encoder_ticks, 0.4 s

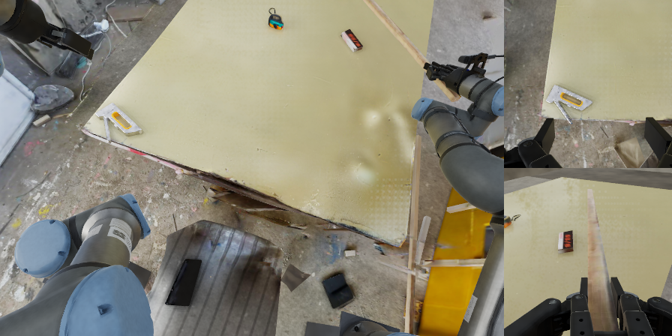R joints -95 -155 -54 -1 123 -17, 969 -474 261, 77 47 -42, 51 -86 -2, 25. L joints -46 -55 -111 -85 71 41, 376 458 539, 45 -3 -89, -2 -100 2, 88. Camera -4 -11 1025, 43 5 -90, 28 -96 8
968,280,1431,2042,3443,1856,25,1524,1426,780,1086,2852,2515,88

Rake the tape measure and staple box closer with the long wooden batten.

976,204,1443,2091,3439,1851,0,1524,1426,780,1086,2852,2515,88
